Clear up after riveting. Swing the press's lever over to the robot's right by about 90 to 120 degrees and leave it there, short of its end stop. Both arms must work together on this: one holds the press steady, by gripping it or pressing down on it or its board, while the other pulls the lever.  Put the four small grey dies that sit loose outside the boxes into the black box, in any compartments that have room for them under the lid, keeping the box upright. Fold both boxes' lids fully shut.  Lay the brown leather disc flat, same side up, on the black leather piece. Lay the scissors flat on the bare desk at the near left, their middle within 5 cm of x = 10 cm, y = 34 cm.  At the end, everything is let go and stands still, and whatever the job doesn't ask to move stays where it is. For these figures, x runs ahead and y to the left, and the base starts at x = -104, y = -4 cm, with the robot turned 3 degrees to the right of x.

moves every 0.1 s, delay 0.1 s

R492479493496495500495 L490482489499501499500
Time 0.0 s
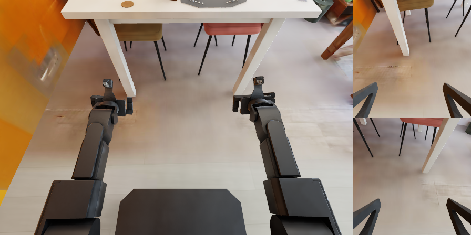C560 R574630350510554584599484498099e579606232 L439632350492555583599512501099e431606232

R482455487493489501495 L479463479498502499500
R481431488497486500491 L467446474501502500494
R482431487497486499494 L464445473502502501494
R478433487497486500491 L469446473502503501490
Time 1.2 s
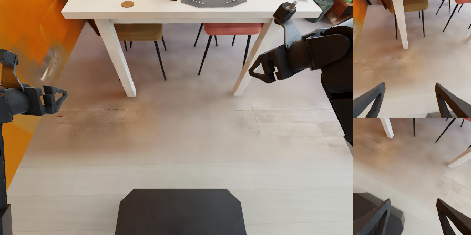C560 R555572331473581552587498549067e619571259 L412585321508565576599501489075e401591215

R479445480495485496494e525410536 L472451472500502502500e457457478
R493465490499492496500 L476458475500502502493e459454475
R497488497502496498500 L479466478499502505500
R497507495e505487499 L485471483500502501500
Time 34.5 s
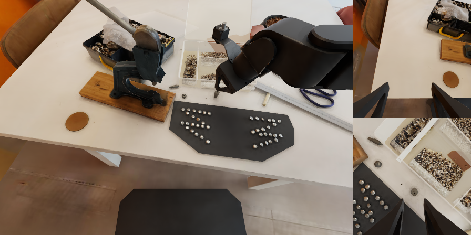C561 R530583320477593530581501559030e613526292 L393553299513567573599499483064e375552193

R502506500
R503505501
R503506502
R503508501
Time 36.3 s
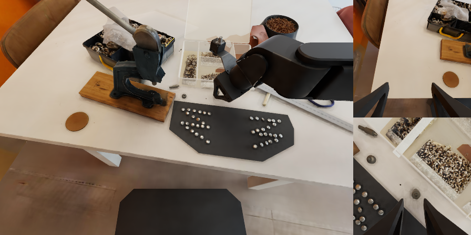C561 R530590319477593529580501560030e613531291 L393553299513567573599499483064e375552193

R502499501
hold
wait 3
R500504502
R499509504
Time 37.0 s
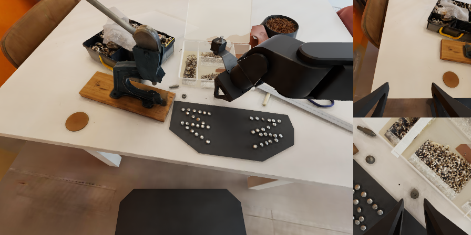C561 R530589320477593530580501560030e613531291 L393553299513567573599499483064e375552193

R499512504
R499514501
R498512500
R497512500
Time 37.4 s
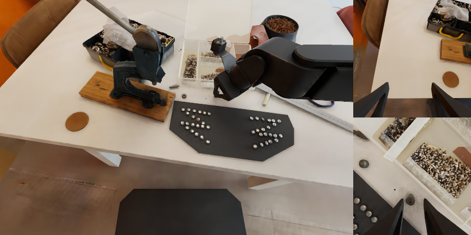C561 R531592322477592531581500559030e613532291 L393553299513567573599499483064e375552193

R497510499
R497508498
R497506497499499499495
R497506497499499499495
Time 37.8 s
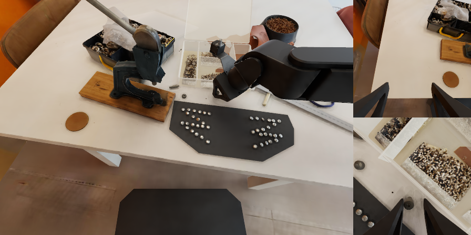C561 R531593323477592531581500558029e613533291 L393553299513567573599499483064e375552193

R497506497499499500492
R497505497499499500492
R498505497499500499492
R498504497499500499492
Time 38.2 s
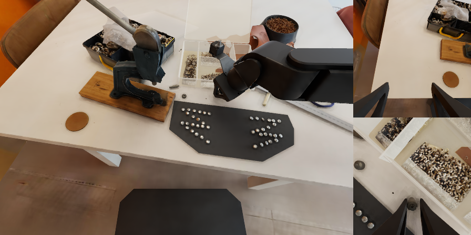C561 R530594323477592531581500559018e612533291 L393553299513567573599499483064e375552193

R497504496499499500493
R497504496499498500494
R497505496499499500495
R498504497499500499495
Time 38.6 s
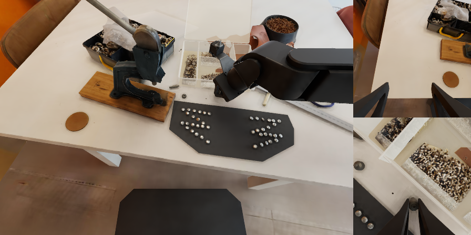C561 R530594323477592532581500559013e612533291 L393553299513567573599499483064e375552193

R499495494498499499506
R499485493
R501474493
R500463493
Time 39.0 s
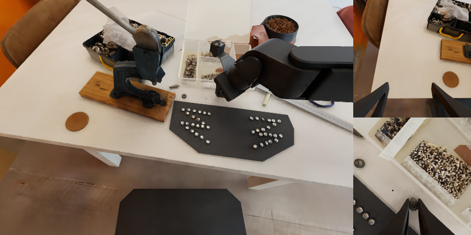C561 R531591322479593530581499558013e613532291 L393553299513567573599499483064e375552193

R500474495
R498490497e502500498
R498500495e500505499
R498502496
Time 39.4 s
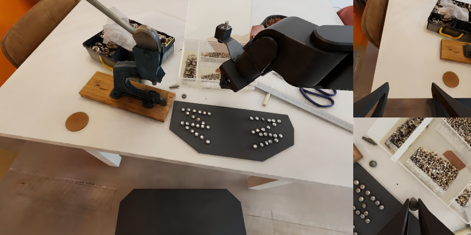C561 R532583321478593531581499558013e614527290 L393553299513567573599499483064e375552193

R498501496
R498501496
R498501496
R498501496
R498501496
R498501496
R498501497
R499501498
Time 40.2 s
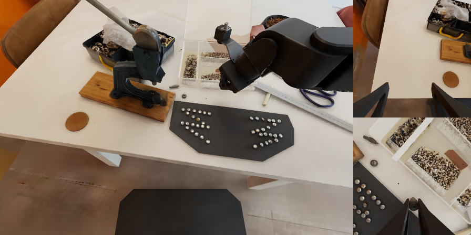C561 R531583321478593531581500559013e614528290 L393553299513567573599499483064e375552193

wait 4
R493496503
R487492508499499501500
R478484516
R474480522499500501500
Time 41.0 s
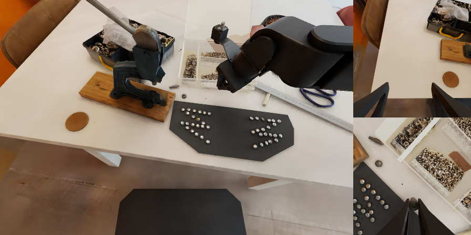C561 R528582321477593528580501560013e612528292 L393553299513567573599499483064e375552193

R470480527500500501500
R470485529500501501500
R470490527498500501500
R481492521
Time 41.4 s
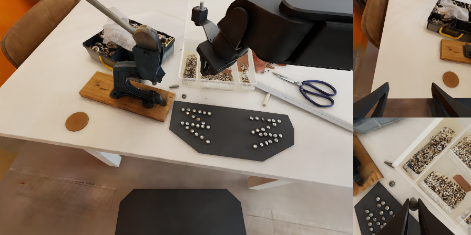C561 R517577328475593526578504562013e602526299 L393553299513567573599499483064e375552193

R482494522500502501500
R476496523499501501500
R468496527498500501500
R477495520e476490511
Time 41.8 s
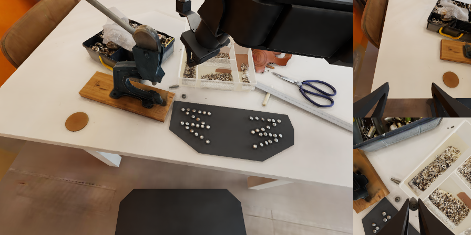C561 R507576335473593524578506563013e594526304 L393553299513567573599499483064e375552193

R481495522499502500500e478489509
R479496525
R471499527498501500500
R478498517
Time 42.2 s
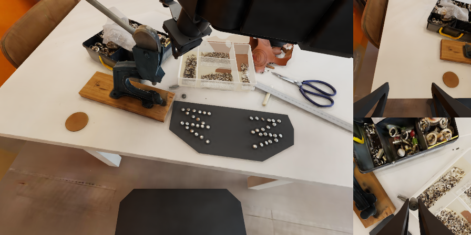C561 R498575342472594522577508563013e584524308 L393553299513567573599499483064e375552193

R482497521499502500500
R477495525499501501500
R470494529498502501500
R478494520
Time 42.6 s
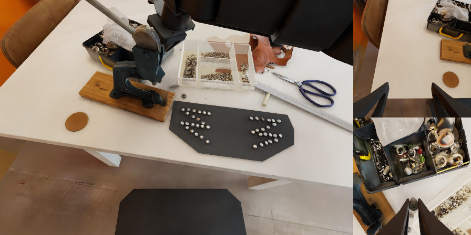C561 R488576349471594518576511564013e574524311 L393553299513567573599499483064e375552193

R481499521500502501500
R478504523499501501500
R477506524
R481512515
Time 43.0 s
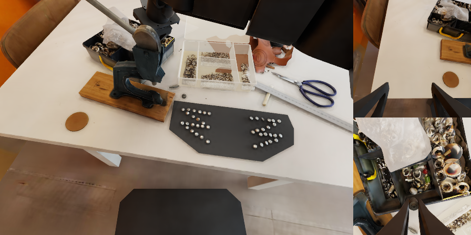C561 R479576356470594517575512565013e563524312 L393553299513567573599499483064e375552193

R492517510
R498519506
R499519505
R497515504
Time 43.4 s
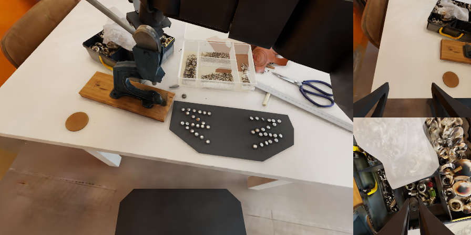C561 R475581359469594517576514564013e557526313 L393553299513567573599499483064e375552193

R496513503
R497512502
R500509503
R499508503
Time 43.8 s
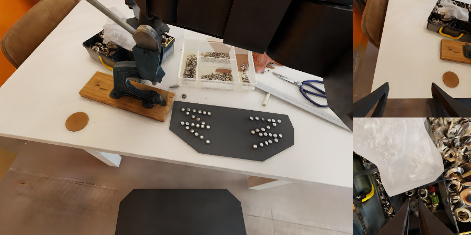C561 R473585359469594516576514563013e555528313 L393553299513567573599499483064e375552193

R498509503
R498511503
R499510502
R500506502
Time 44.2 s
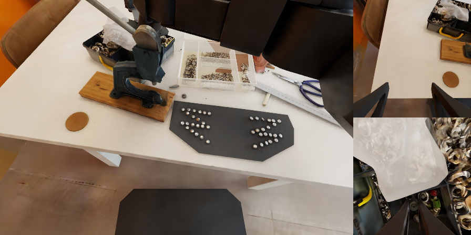C561 R472587360469594516576515564013e554529312 L393553299513567573599499483064e375552193

R500503502
R500502502500500499514
R500502502500500499508
R500502502
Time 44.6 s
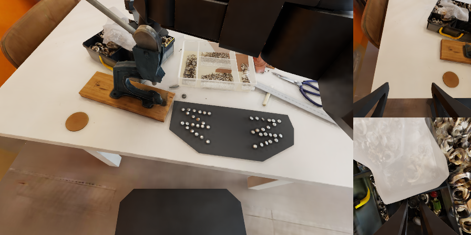C561 R472588360469594516576514563020e553530312 L393553299513567573599499483064e375552193

hold
hold
hold
hold
hold
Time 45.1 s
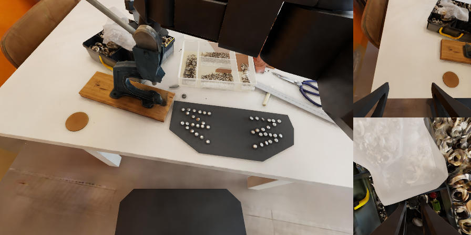C561 R472588360469594516576514563022e553530312 L393553299513567573599499483064e375552193

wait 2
R504493498
R506486497
R509474494
R513463495
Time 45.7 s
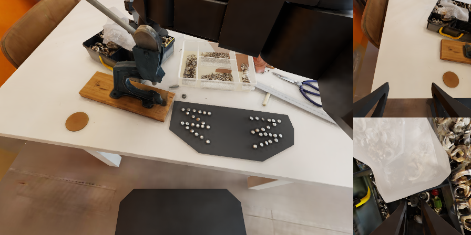C561 R473587359471594515576514563021e554529312 L393553299513567573599499483064e375552193

R522464492504501502500
R525472485504503504500
R528480479503503504500
R527485476504503504504
